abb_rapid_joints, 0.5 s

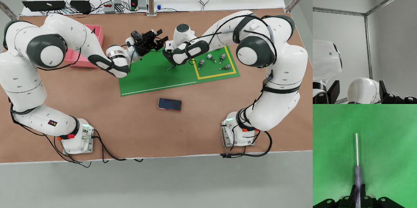R joints 36 32 2 -116 -3 148 -86, 468 -155 17, 0 0 -100, 80 60 0, 10. L joints -25 29 -17 -125 -140 84 78, 424 -47 365, 14 -83 54, -9 54 84, 64. Camera -174 26 1018, 31 -2 -95, -4 -100 1
T_ROB_R: MoveAbsJ [36.5,32.2,1.7,-116.1,-2.9,148.2,-86.0], vmax, fine, tool0;
T_ROB_R: g_MoveTo 9.8;
T_ROB_L: MoveAbsJ [-24.7,29.4,-17.3,-124.8,-139.8,83.5,77.8], vmax, fine, tool0;
T_ROB_L: g_MoveTo 64.1;

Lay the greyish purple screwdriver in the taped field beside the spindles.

T_ROB_R: MoveAbsJ [36.5,31.4,1.7,-116.7,-2.8,147.9,-86.0], vmax, fine, tool0;
T_ROB_R: g_MoveTo 0.0;
T_ROB_L: g_MoveTo 63.8;
